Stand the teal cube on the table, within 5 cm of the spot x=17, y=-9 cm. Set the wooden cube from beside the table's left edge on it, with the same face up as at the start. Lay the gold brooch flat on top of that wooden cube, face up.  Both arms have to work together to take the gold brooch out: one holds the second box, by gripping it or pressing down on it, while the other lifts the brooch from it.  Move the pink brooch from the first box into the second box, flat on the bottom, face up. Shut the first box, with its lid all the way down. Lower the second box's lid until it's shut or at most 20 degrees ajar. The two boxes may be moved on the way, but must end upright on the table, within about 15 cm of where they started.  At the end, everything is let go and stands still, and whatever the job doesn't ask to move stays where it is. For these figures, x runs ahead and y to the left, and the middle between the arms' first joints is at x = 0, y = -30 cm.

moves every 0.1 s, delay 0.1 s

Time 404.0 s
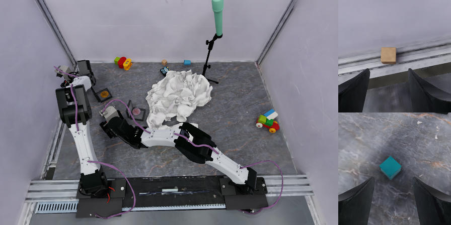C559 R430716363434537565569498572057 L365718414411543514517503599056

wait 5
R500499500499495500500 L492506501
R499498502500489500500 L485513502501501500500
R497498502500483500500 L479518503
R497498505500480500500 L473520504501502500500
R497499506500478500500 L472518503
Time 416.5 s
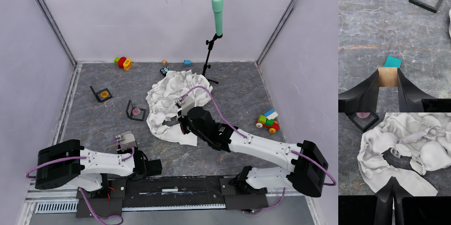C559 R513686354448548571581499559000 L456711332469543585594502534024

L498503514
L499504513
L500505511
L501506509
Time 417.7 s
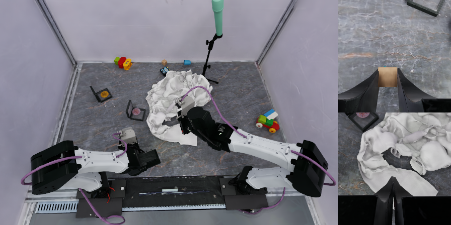C559 R513686354449548571581499559000 L456714337470543585594502533024

L497504501
L496504501
L497503501
L498501501
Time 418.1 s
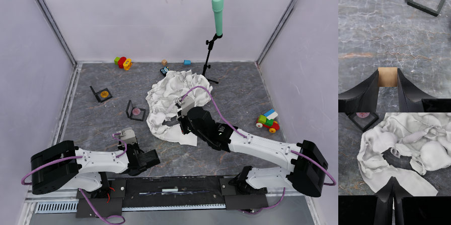C559 R513686354449548571581499559000 L455715337469543585594502533024

hold
hold
hold
hold
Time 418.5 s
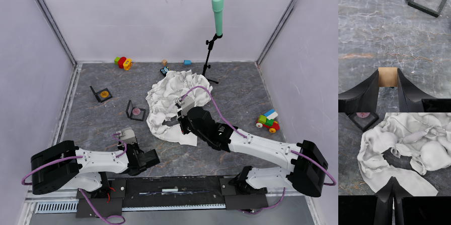C559 R512686354448548571581499559000 L455715337469543585594502533024

L500500500500500500524
L500500500500500500524
L500500500500500500521
hold
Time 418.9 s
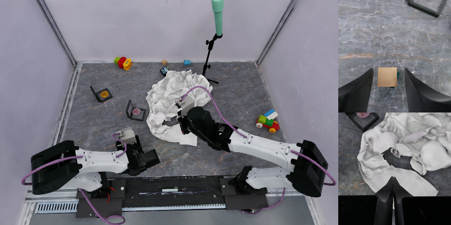C559 R512686354448548571581499559000 L455715337469543585594502533046

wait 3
L500492500
L500485500
L497471504499500499500
L495460509
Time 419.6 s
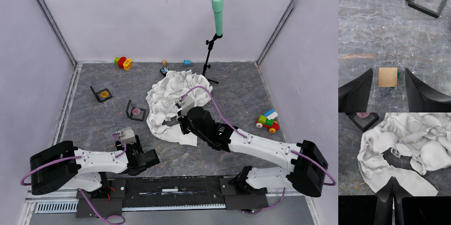C559 R512686354448548571581499559000 L455714337469543585594501533047

L489455518496499498500
L483458523492500499500
L478470529487500499500
L481479535484503497500
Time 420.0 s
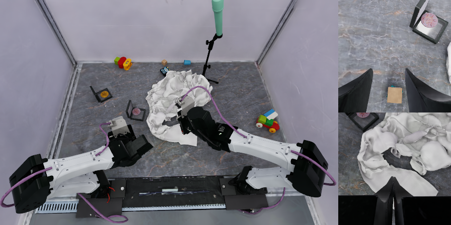C559 R512686354448548571581499559000 L448701343464543582591498541047

L485489542482506493500
L489493549481508490500
L488496559481508487500
L487496568481508484500
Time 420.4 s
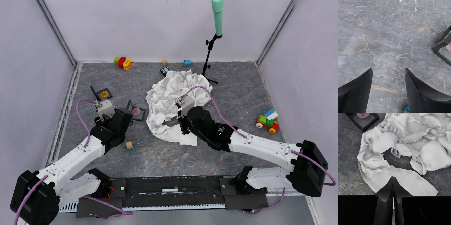C559 R512686354448548571581499559000 L434697354456558568586505551047

L484496573482508482500
L483495574483507480500
L485495568485507481500
L486498559484506482500
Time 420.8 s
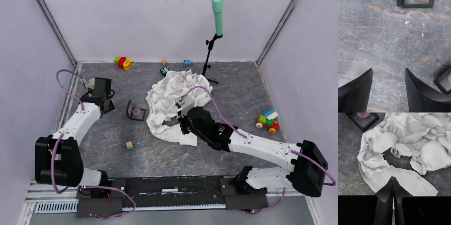C559 R512686354448548571581499559000 L420697376460575552583506556047

L488501549485506484500
L488501544486504485500
L489502537488504487500
L491502533489503488500
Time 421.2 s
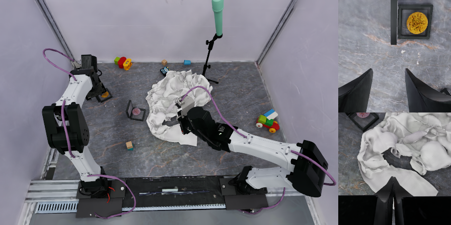C559 R512686354448548571581499559000 L410698394467585540582505557047

L495503524491503489500
L499503519493503490500
L506501508496504491500
L510498503498504492500
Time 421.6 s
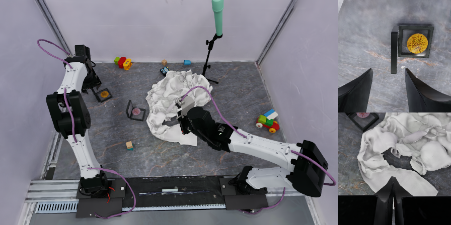C559 R512686354448548571581499559000 L404700402471590532582506557047

L513495501500504493500
L512494504502503494500
L512493506503503494500
L511493507503503494500
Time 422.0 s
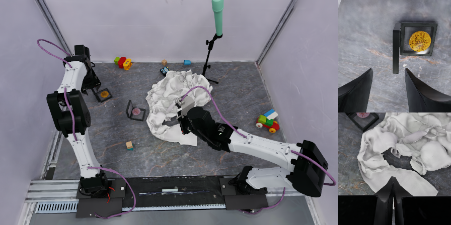C559 R512686354448548571581499559000 L404701401473592529582507556047

L510493506503502495500
L508495505502502496500
L506499502501501497500
L504500501
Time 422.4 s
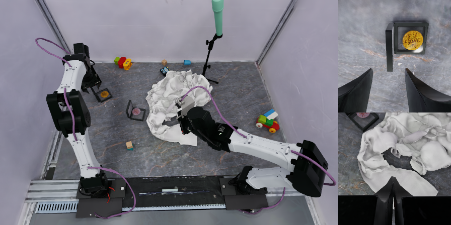C559 R512686354448548571581499559000 L406699403477592532583502555047

L502501500
hold
hold
hold
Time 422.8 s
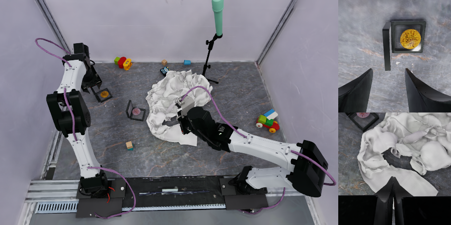C559 R512686354448548571581499559000 L406699403478592532584501555047

L497508504
L494516507
L492522510
L490527512500499501500
L489526512
L489523511
